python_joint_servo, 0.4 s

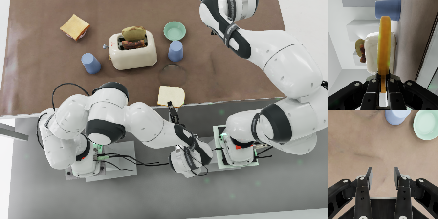R joints 4 -23 10 -128 6 109 -93, 428 -267 250, 3 4 -100, 96 27 4, 40. L joints -77 39 -34 -115 79 60 -68, 151 -63 64, 97 23 1, 1 -1 -100, 9. Camera -178 -26 1145, 27 -1 -96, -7 -100 -1
right.servo_j([0.073, -0.399, 0.174, -2.235, 0.107, 1.902, -1.615])
right.gripper.move(0.040)
left.servo_j([-1.349, 0.684, -0.589, -2.014, 1.373, 1.042, -1.184])
left.gripper.move(0.009)

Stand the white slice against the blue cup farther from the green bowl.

right.servo_j([0.022, -0.301, 0.165, -2.105, 0.058, 1.834, -1.509])
left.servo_j([-1.342, 0.674, -0.600, -2.012, 1.343, 1.040, -1.168])
